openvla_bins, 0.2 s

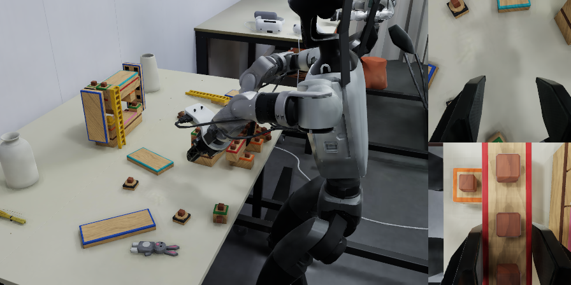R 78 -3 1200, -17 98 2, -93 -17 32, 31. L -39 27 983, -43 43 79, 74 -34 58, 42. Camera 638, 0 -87 -49

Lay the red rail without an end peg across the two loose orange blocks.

131 131 132 130 131 125 0 128 128 128 128 128 128 128
